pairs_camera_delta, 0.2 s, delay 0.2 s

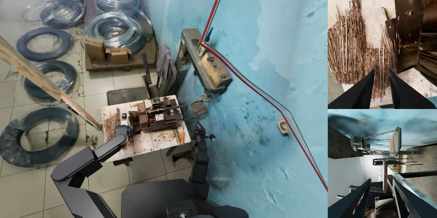R 222 107 985, -2 -81 58, -9 58 81, 49. L -245 146 942, -14 18 97, 99 -1 14, 33. Base. Camera 982, 12 -45 -88

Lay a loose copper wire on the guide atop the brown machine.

R: position x=+0 y=+0 z=+0 rotation rx=+0.1 ry=+0.1 rz=+0.0 grip=+1 | L: position x=-2 y=+3 z=+7 rotation rx=+0.2 ry=-0.1 rz=+0.1 grip=+1 | base forward=+0 left=+0 turn_left=+0.0
